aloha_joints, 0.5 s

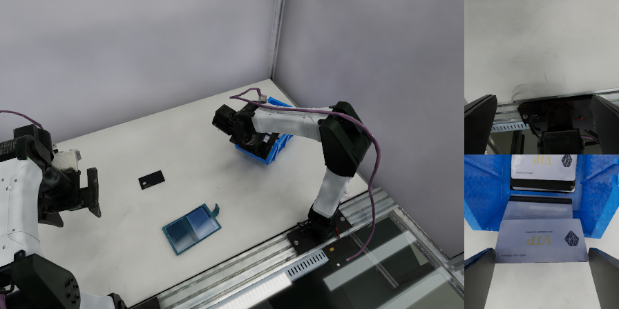R joints 28 94 70 -58 42 83, 321 -234 115, 41 -55 -73, -84 -54 -7, 85. L joints -2 85 86 -83 2 9, 247 303 200, 16 -4 -99, -17 -99 1, 87. Camera -178 82 815, 56 -26 -79, -43 -90 0
[-0.028, 1.491, 1.508, -1.449, 0.035, 0.153, 0.99, 0.490, 1.640, 1.225, -1.019, 0.739, 1.455, 0.97]

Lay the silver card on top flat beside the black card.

[-0.028, 1.491, 1.508, -1.449, 0.035, 0.153, 1.00, 0.558, 1.573, 1.327, -1.137, 0.751, 1.535, 0.94]
